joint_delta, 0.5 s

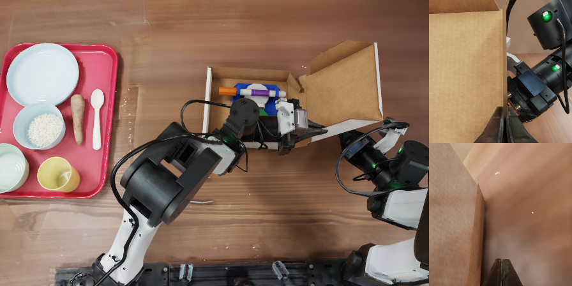R joints -21 95 12 51 -41 35, 319 -259 62, 83 37 -41, -10 -63 -77, 0. L joints -43 130 60 69 52 1, 297 -182 142, -5 -100 0, -100 5 0, 2. Camera 45 44 905, 29 0 -96, -2 -100 -1

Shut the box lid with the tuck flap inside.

R623473474533647611500 L500500500499500500498
